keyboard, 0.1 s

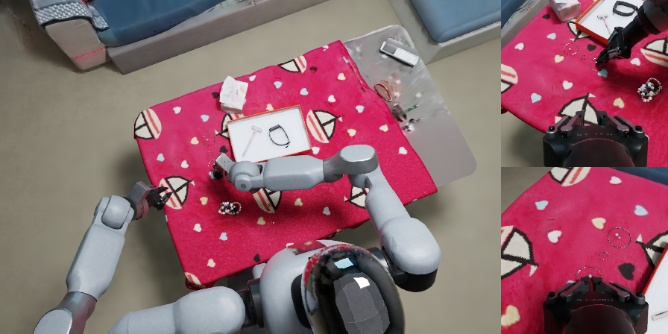R -143 1463 347, -41 85 34, 64 1 76, 6. L -288 1335 225, 32 87 38, 77 0 -64, 21. Camera 1479, 0 97 23, 100 0 0

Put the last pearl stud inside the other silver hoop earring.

R> s1 x4
